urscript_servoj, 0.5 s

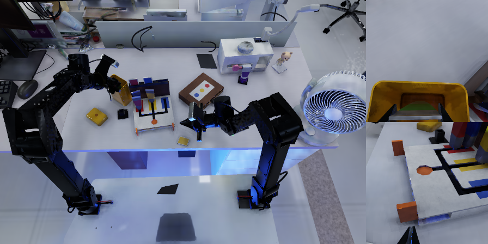R joints 20 108 38 35 -56 -32, 301 -37 48, 12 93 -34, 99 -13 0, 0. L joints 2 101 75 -23 24 28, 464 240 122, 56 -41 -72, -58 -82 1, 35. Camera -121 -16 832, 48 -2 -88, -3 -100 1
servoj([0.3443, 1.8840, 0.6632, 0.6101, -0.9771, -0.5651]) # right
rq_move(255) # right
servoj([0.0300, 1.7675, 1.3040, -0.4069, 0.4204, 0.4930]) # left
rq_move(152) # left

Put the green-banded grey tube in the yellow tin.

servoj([0.0278, 1.7674, 1.2966, -0.4035, 0.4191, 0.4911]) # left
rq_move(184) # left
